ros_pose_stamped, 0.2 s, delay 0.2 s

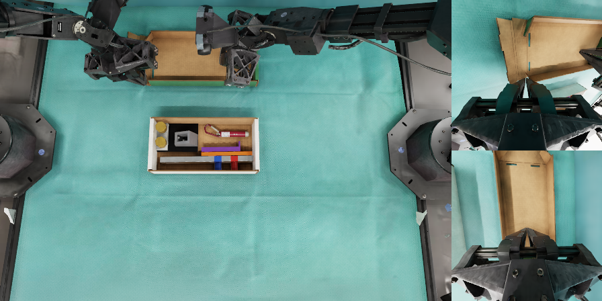R 218 4 17, 16 43 -89, 99 -4 16, 0. L 167 187 29, -1 -33 -94, 3 -94 33, 0. Camera -130 9 684, 20 -2 -98, 1 -100 2
right_pose: {position: {x: 0.2182, y: 0.0036, z: 0.0173}, orientation: {x: -0.690, y: -0.684, z: -0.215, w: 0.098}}
right_gripper: {position: 0.0000}
left_pose: {position: {x: 0.1666, y: 0.1872, z: 0.0289}, orientation: {x: 0.986, y: 0.012, z: -0.009, w: 0.168}}
left_gripper: {position: 0.0000}

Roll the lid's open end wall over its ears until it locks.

right_pose: {position: {x: 0.2087, y: -0.0050, z: 0.0036}, orientation: {x: -0.690, y: -0.690, z: -0.196, w: 0.092}}
left_pose: {position: {x: 0.1937, y: 0.2193, z: 0.0624}, orientation: {x: 0.974, y: -0.007, z: -0.057, w: 0.217}}
